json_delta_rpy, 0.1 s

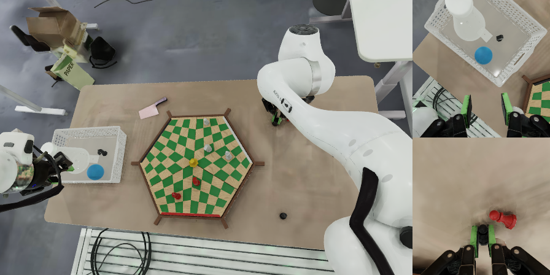R 671 -267 17, -26 11 -96, -43 -90 1, 12. L 401 352 243, 18 18 -97, 71 -70 0, 43. Camera 296 -200 853, 33 21 -92, 8 -98 -19

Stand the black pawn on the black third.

{"right": {"position": {"x": 0.0, "y": 0.6, "z": 10.4}, "rotation": {"roll": -0.3, "pitch": -0.1, "yaw": 0.0}, "grip": 0.00}, "left": {"position": {"x": 4.3, "y": 1.9, "z": -5.1}, "rotation": {"roll": 0.2, "pitch": 1.4, "yaw": -2.2}}}
